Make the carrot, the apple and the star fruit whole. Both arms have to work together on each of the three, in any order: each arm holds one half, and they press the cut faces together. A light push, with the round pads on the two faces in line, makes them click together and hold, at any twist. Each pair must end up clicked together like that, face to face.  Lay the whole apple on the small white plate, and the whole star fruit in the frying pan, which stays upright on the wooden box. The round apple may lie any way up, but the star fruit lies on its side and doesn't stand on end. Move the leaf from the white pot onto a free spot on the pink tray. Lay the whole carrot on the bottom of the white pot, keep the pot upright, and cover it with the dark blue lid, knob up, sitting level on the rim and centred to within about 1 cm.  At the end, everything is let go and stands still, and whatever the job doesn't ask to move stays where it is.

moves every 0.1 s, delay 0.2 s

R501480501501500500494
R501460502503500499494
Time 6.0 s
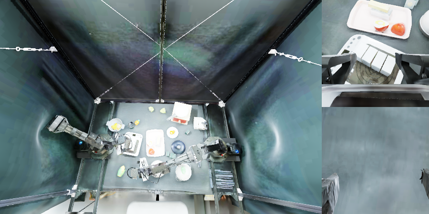C564 R457802266440580509485478596065 L444784308572566519472504596066

R502437501504499500488
R502418499503499502488
R507412497501498502488
R512415495501497501489
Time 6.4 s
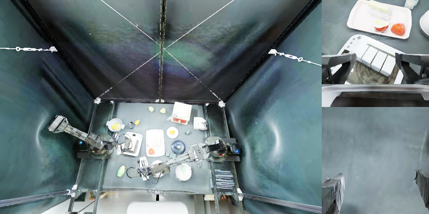C564 R459793268444582513483474595053 L444784308572566519472504596066

R522422493502493499493
R531426491503490496500
R536442488504486494500
R538458487504484493500
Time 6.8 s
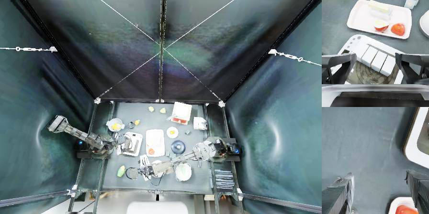C564 R465770268447584513477471593040 L444784308573566519472504596066

R526473489503488496500
R528486489504488494500
R532494489505485492500
R537498488505481490500
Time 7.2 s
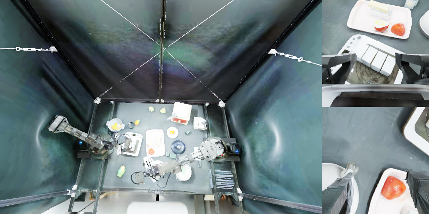C564 R476759265453588509459469586040 L444784308573566518472504596066

R538501488505480490500
R539507489505481490500
R538511489505481490500
R539513491505481490500
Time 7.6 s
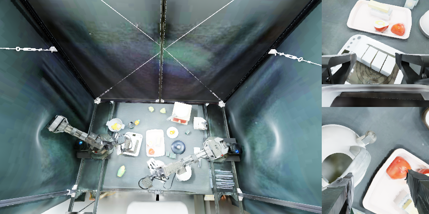C564 R487760263463593506437470572040 L444784308573566518472504596066

R539515491505480490500
R526509494503487493500
R525511494502488493500
R530514496502485492500
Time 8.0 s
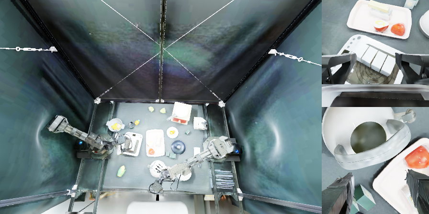C564 R500766260474596505419475553040 L444784308573566518472504596066

R525511496502488494500
R527511495502487494500
R532515496502485492500
R526512496501487493500
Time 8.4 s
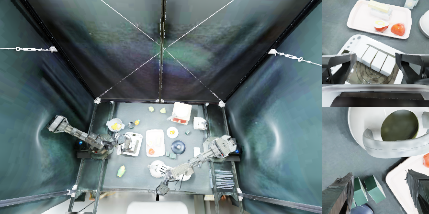C564 R509771260482598505410482540040 L444784308573566518472504596066

R528513497501487493500
R532516498502485492500
R528513497501487493500
R530514498501487492500
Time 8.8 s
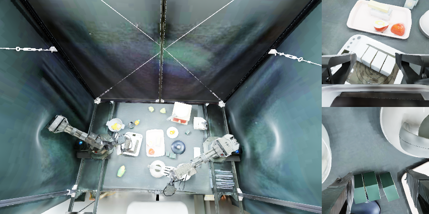C564 R518776260490599505403489524040 L444784308573566518472504596066

R534517500501486491500
R529515500501488493500
R530516500500487493500
R531517500500487492500
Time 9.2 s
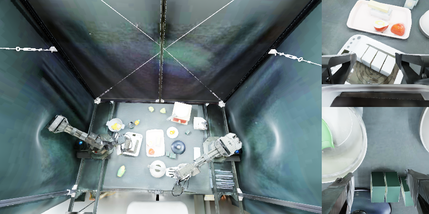C564 R528781261499600506400499507040 L444784308573566518472504596066

R530517501500487492500
R522512500500491494500
R516513499500495496500
R512514499500496497500
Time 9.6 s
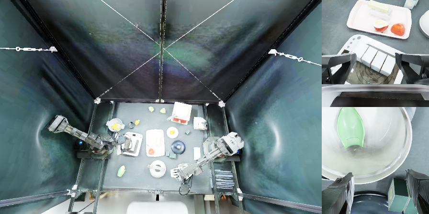C564 R538786262506600507400507493040 L444784308573566518472504596066

R511514499500496498500
R509513499500497498500
R507511499500498498500
R507511499500497498500
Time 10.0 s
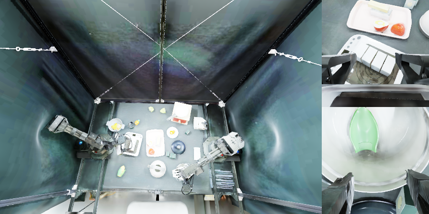C564 R541790262508599507401509489040 L444784308573566518472504596066

R507511499500497498500
R508511499500498497500
R508511498500498497500
R506508498
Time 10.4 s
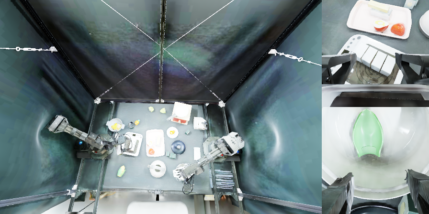C564 R542792262508599507401509487040 L444784308573566518472504596066

R506508499501498498500
R504506499
R504505498
R504505499
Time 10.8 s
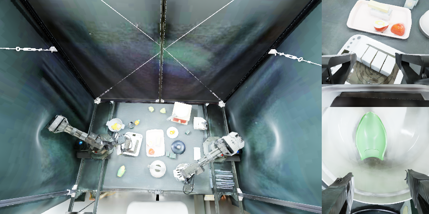C564 R543794262509599507401509486040 L444784308573566518472504596066

R504505499
R504505499
R504505499
R504505499
R503504499
R504505499
R503505499
R503504499
R506517499501502497500
R508527498501504496500
R508524499501503496500
R507523499500502496500
R506523500500501497500
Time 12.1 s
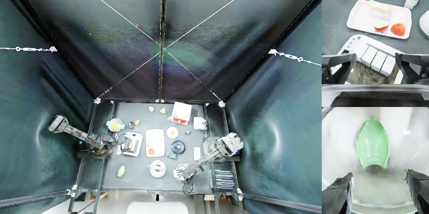C564 R544798262510599507401511488040 L444784308573566518472504596066

R507523500501501497500
R506520502
R506518501
R505515500
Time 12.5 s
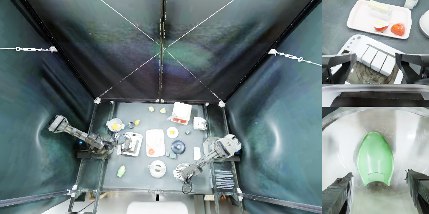C564 R544803262511599506401512489040 L444784308573566518472504596066

R506514501
R505513501
R505513502
R506513501
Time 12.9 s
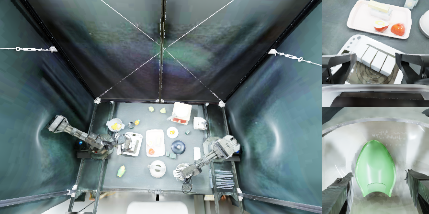C564 R545808262511599506401512489040 L444784308573566518472504596066

R505510501
R505508501
R505508501
R506508501
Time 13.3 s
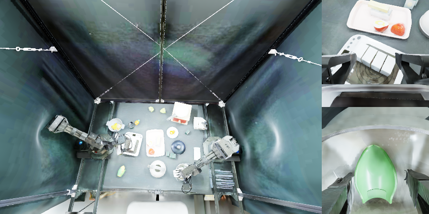C564 R545809262511599506401512489040 L444784308573566518472504596066

R505507501
R506508502
R505507501
R505507501
R506508502
R506508502
R505508501
R505508501
R505508501
R504509501501501502500
R503510500501501505500
R502510500501501507500
R501509500501501508500
R502509501501500505494
R503508501501499501494
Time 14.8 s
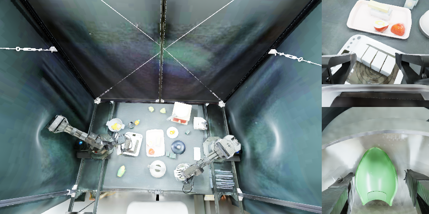C564 R545810262503600506400504492039 L444784308573566518472504596066

R503509502501500499488
R502508501501500499488
R502508501501500499488
R502508501501500499494
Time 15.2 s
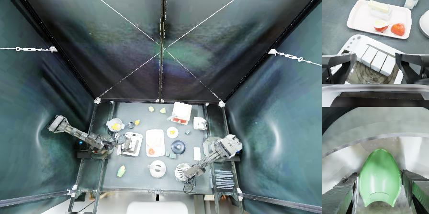C564 R545810262500600506400500491032 L444784308573566518472504596066

R502508501501500499494
R502508501501500499494
R503509502501500499504
R502508501
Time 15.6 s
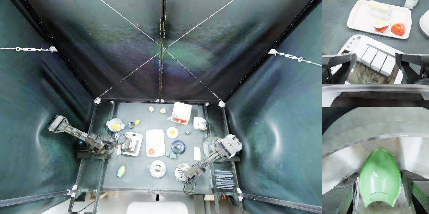C564 R545810262499600506400500491032 L444784308573566518472504596066

R502508501
R502508501
R502508501
R502508502
R501508501
R502508502
R502508501
R502508501
R502508501
R502508502
R500488500
R498468500
R495448500501502499500
R491438499500503500500
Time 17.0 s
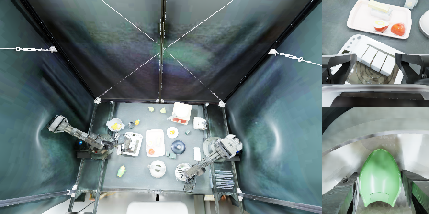C564 R545808262500600507400500491032 L444784308573566518472504596066

R480440503499508499500
R467445508499513499500
R462459512500515500500
R462472514500515500500
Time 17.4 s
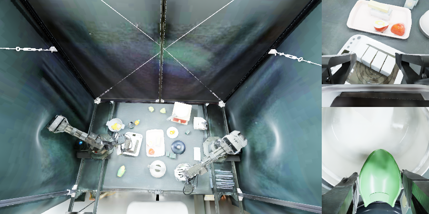C564 R541788262500600507400501497032 L444784308573566518472504596066

R464480513500514499500
R474487508500510499500
R474490510499511499500
R470492514500513499500
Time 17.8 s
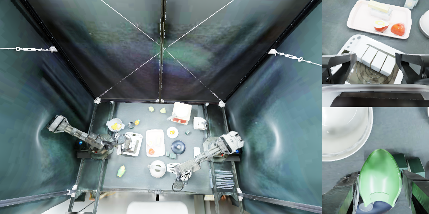C564 R529778267501600507401500512032 L444784308573566518472504596066

R464490519500515500500
R473493515500511500500
R474495516499511500500
R471496520499513500500
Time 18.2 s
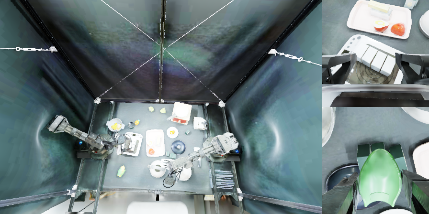C564 R519774272502600507404500528032 L444784308573566518472504596066

R467496525500515500500
R475497520500511500500
R477499521500511500500
R475501523499512500500
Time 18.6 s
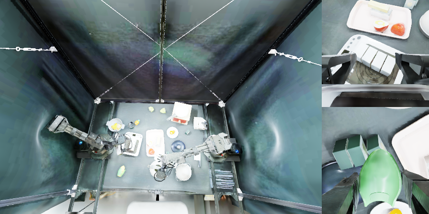C564 R510772279503600506409500541032 L444784308573566518472504596066

R471502528499514500500
R478501524500511501500
R480504525500511501500
R479505527500512501500
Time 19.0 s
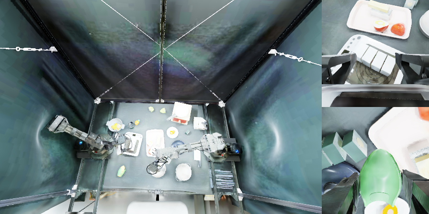C564 R502773286504600506414501552032 L444784308573566518472504596066

R476507532499514500500
R482504527499511500500
R484507527499511500500
R483508528500511501500
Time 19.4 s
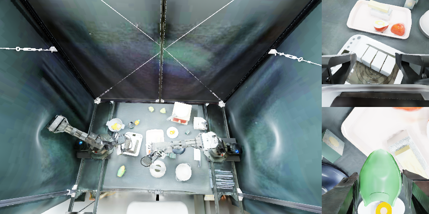C564 R495775297505600505424501564032 L444784308573566518472504596066

R481511532500513501500
R486508527500510501500
R488509529500510501500
R487512530500510501500
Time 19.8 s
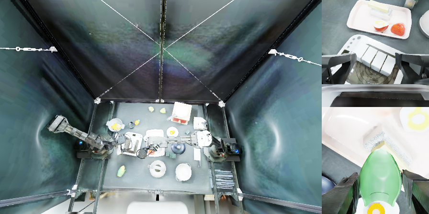C564 R490779305506600505431501573032 L444784308573566518472504596066

R486514534499512501500
R490509528500510501500
R492510528500510501500
R491513528500510501500
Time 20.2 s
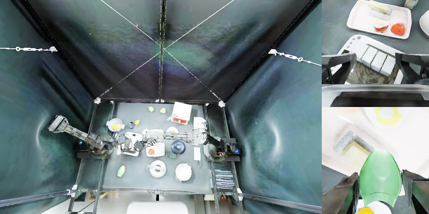C564 R486784316507600504442501581032 L444784308573566518472504596066

R491515527500510501500
R493512528500509501500
R495512521500507502500
R496512512500504502500
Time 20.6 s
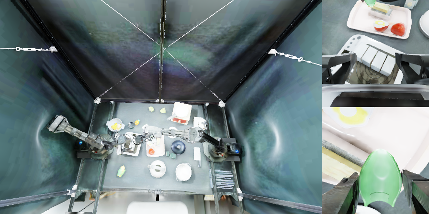C564 R484790325508600503451501587032 L444784308573566518472504596066

R496511506499503502500
R499512503
R500510505
R500509505
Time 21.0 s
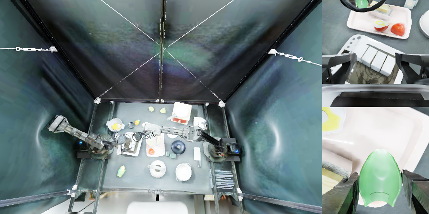C564 R483794329506600503455500589032 L444784308573566518472504596066

R501509505500502500500
R500509504
R500508504500502500500
R501506504
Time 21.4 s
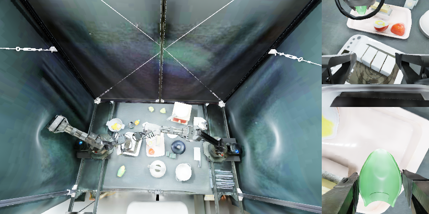C564 R482797330506600503456500590032 L444784308573566518472504596066

R501502503
R501501503
R501500502
R501500502
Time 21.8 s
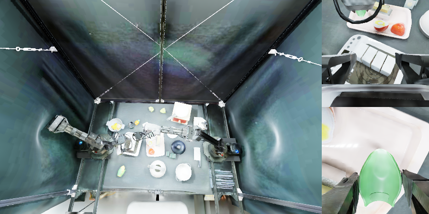C564 R482798331506600503456500590032 L444784308573566518472504596066

hold
hold
R500499502
hold
hold
hold
R501500502
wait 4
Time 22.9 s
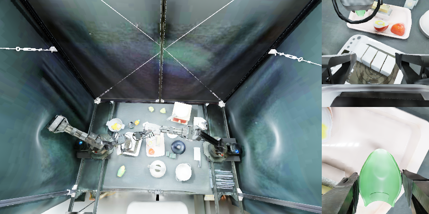C564 R483799331506600503457500590032 L444784308573566518472504596066

R499507500
R499514500500502500500
R500516501
R500516499
R500513500
R500512499
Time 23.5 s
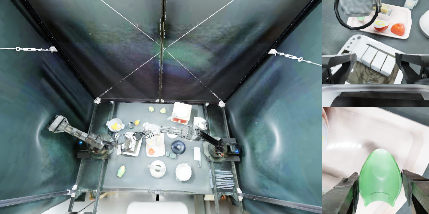C564 R482802331506600503459500591032 L444784308573566518472504596066

R499509499
R500510499
R500509499
R500509499
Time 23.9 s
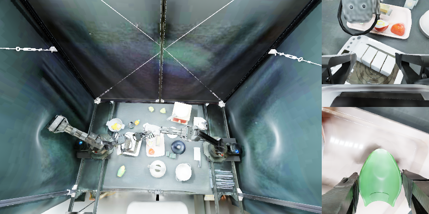C564 R482806331506600503459500591032 L444784308573566518472504596066

R500506499
R500504499
R501502499
hold
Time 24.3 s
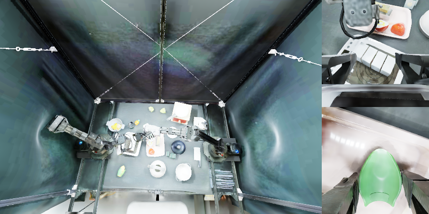C564 R482808331506600503459500591032 L444784308573566518472504596066

hold
hold
hold
hold
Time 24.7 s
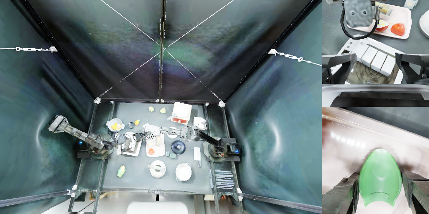C564 R483809331506600503459500591032 L444784308573566518472504596066

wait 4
R499499500500499500514
R499499501500500500508
hold
hold
hold
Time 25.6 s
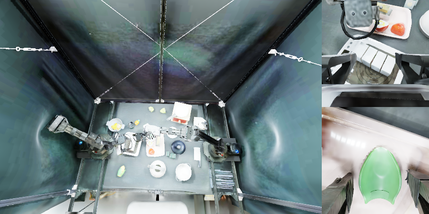C564 R483809331506600503459500591041 L444784308573566518472504596066

hold
hold
R498484500 L500500500500500500495
R498470500 L500500500500500500495
R498468499
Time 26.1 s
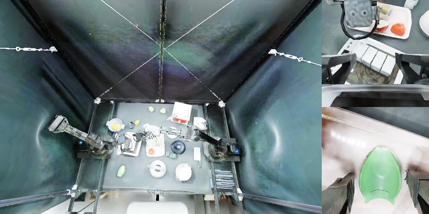C564 R483809331506600503459500591040 L444784308573566518472504596065

R504462502502500502500 L503498509501496503494
R511457503504501503500 L507495518503491506494
R515454503505501504500 L509492524503488507500
R525463503506502504505 L509492525503488507494
